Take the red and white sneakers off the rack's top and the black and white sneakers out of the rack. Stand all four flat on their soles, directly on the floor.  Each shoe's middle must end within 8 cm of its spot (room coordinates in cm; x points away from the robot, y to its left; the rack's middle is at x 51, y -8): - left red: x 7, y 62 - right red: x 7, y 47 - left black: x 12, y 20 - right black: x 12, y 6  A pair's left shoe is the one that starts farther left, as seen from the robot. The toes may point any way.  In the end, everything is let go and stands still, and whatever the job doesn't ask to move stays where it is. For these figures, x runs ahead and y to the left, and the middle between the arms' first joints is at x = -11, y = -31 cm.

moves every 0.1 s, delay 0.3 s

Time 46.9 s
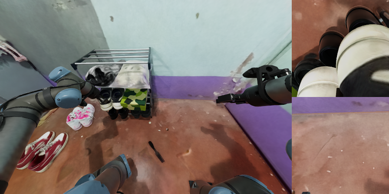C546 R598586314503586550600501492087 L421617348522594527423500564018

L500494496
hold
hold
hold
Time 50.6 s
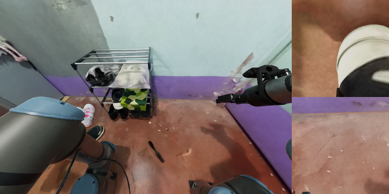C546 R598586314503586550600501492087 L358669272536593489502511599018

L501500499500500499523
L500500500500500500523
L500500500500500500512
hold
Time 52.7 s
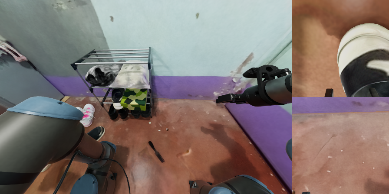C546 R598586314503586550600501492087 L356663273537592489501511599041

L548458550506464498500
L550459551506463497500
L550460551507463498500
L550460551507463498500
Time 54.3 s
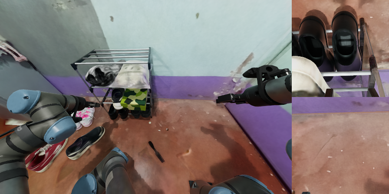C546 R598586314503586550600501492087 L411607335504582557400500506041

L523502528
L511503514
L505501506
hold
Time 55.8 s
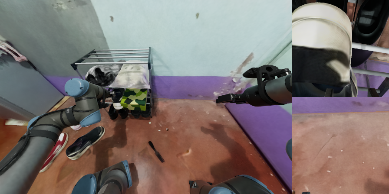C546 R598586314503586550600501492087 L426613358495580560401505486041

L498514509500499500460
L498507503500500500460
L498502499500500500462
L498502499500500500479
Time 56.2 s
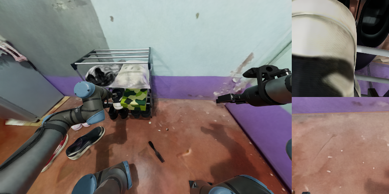C546 R598586314503586550600501492087 L426620363495580560401505485040

L498501499499500499488
L497501499499500499488
L493496493499500500489
L490490488
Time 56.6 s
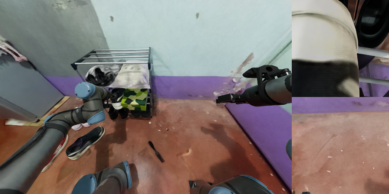C546 R598586314503586550600501492087 L425620364495580560401505485012

L488485484
L488485484
L492490490
L497495496
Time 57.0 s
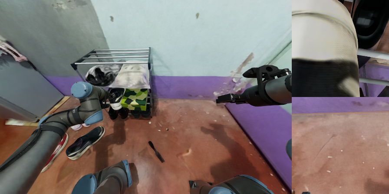C546 R598586314503586550600501492087 L423618361495581559401504485012

hold
hold
hold
hold
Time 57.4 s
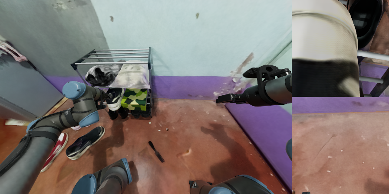C546 R598586314503586550600501492087 L420615357495581559401505485012

L496497491501502499490
L492495482501504499490
L485493467501509499490
L482492459501511499490
L477491454501514500490
L477491455501516501490
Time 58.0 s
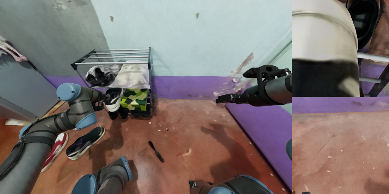C546 R598586314503586550600501492087 L418614353498580560401506489012

L477493459500518502490
L478493462499518502490
L478495463498519503490
L477496463498521504490
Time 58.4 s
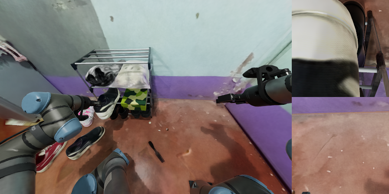C546 R598586314503586550600501492087 L411611337508580560400505507012

L478506462499523504490
L479516461500525504490
L487539467501523505490
L494555475503522505490
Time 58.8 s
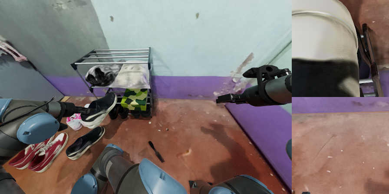C546 R598586314503586550600501492087 L402610322521582553406501535012

L503570483504518504490
L505571486505517504490
L506572487504515503490
L506570486504515503490
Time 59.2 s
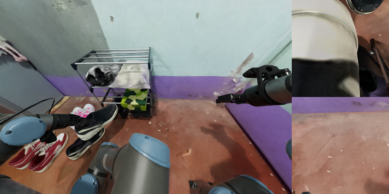C546 R598586314503586550600501492087 L398624312529582549418496557012

L503568483502510502490
L501565480502506502490
L498554481
L498545483
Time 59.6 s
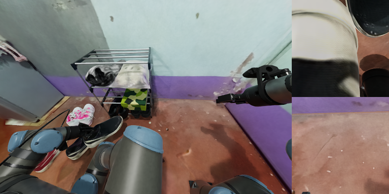C546 R598586314503586550600501492087 L400650307535581547431489571012

L499532490
L500526494
L501513498
L501506499
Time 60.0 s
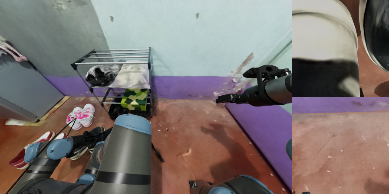C546 R598586314503586550600501492087 L400669301535581546434487574012

L501501500500500499529
L501501500500500499529
L501501500500500499529
L501500500500500500516
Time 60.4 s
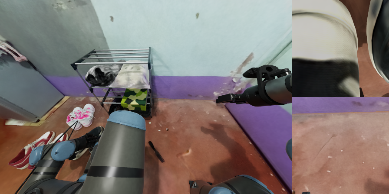C546 R598586314503586550600501492087 L399673300536581546434487574012

hold
hold
hold
hold
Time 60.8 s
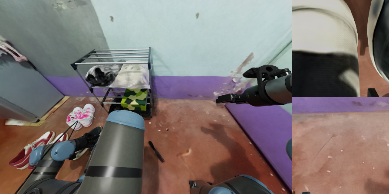C546 R598586314503586550600501492087 L400673300536581546434487574040

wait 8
L496492496
L493484491
L486470486
L484462484
L485455492
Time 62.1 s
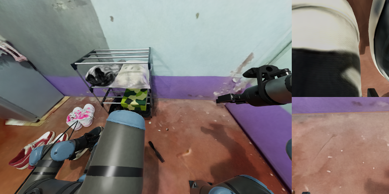C546 R598586314503586550600501492087 L400672299537581546433488574040

L489453501
L493460507
L494468507
L497484504
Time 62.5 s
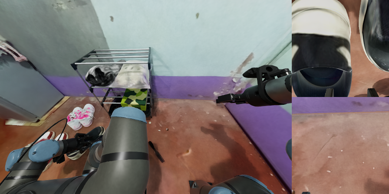C546 R598586314503586550600501492087 L395659295536581546433488574040

L498493502
hold
hold
hold
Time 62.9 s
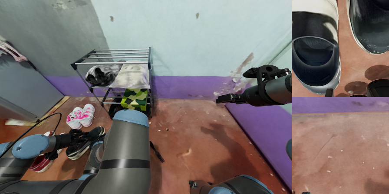C546 R598586314503586550600501492087 L393649297536581546434488574040

hold
hold
hold
hold
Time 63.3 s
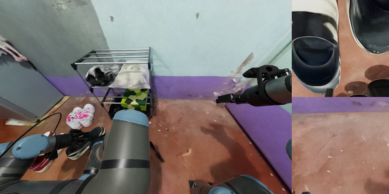C546 R598586314503586550600501492087 L393649297536581546434488574040

hold
hold
hold
hold
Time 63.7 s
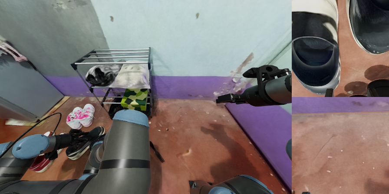C546 R598586314503586550600501492087 L393649297536581546434488574040

hold
hold
hold
hold
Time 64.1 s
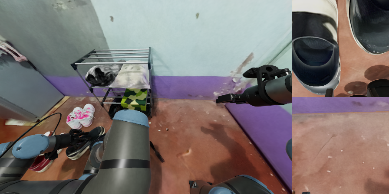C546 R598586314503586550600501492087 L393649297536581546434488574040

done
